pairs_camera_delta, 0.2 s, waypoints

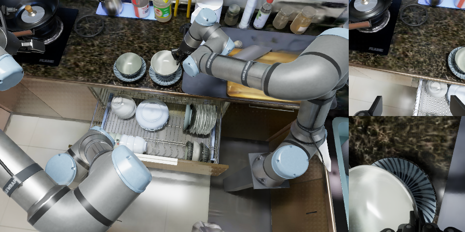R 21 -267 1128, -34 36 87, 94 8 33, 7. L -493 -222 771, -4 -11 99, 100 -5 4, 88. Camera 1050, 1 -37 -93

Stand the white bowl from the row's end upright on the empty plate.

R: position x=-1 y=+10 z=+25 rotation rx=+0.0 ry=-0.1 rz=+0.0 grip=-7 | L: grip=+1
